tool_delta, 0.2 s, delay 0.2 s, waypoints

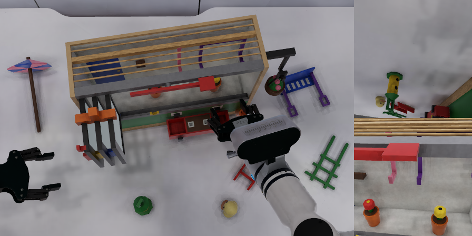R 98 737 243, -28 57 77, 95 2 32, 53. L -238 726 122, 84 50 22, -31 10 95, 54. Camera 868, 0 96 30, 100 0 0

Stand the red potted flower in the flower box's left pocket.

R507444517501500501501 L500500500500500500501
